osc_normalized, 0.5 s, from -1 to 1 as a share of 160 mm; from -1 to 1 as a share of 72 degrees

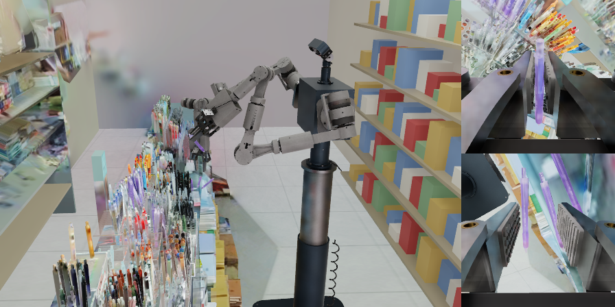R 491 -190 99, -3 -5 -100, 88 -48 0, 33. L 529 357 439, 68 -20 -70, 33 -78 54, 8. Camera 556 1836 912, -10 -93 -34, -99 10 0

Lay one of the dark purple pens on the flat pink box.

[-0.017, -0.020, -0.057, 0.002, -0.010, 0.004, 0.16, 0.000, 0.000, 0.000, 0.000, 0.000, 0.000, 0.98]
